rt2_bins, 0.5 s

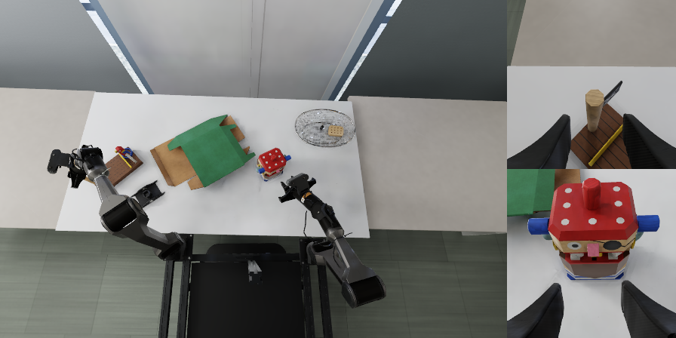R 268 -164 173, 64 41 -65, 52 -85 -2, 45. L 268 679 224, 0 70 -72, 100 1 1, 42. Camera 0 0 1108, 32 -2 -95, 3 -100 3

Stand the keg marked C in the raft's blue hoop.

0 128 128 128 128 128 128 141 128 141 114 128 128 128 147
